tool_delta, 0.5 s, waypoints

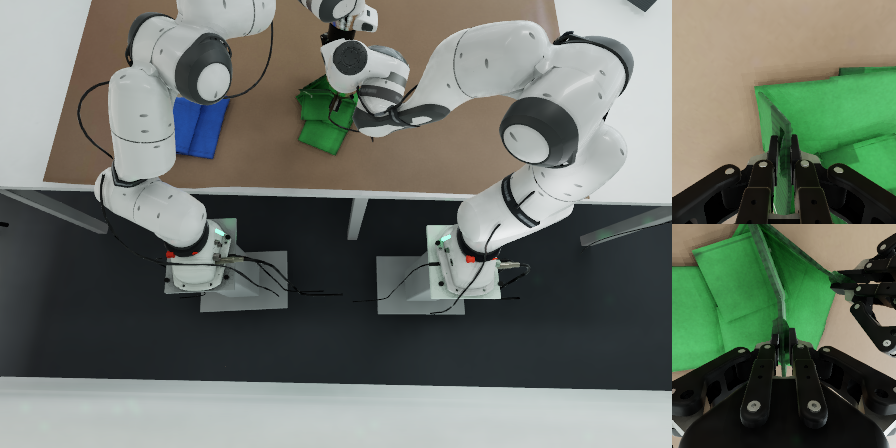R 23 961 665, -5 92 39, 39 -34 86, 13. L 5 986 771, -16 98 -14, 66 0 -75, 13. Camera 1055, 1 96 27, 100 -1 0

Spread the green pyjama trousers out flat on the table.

R494506390508502497487 L450516402492500472487
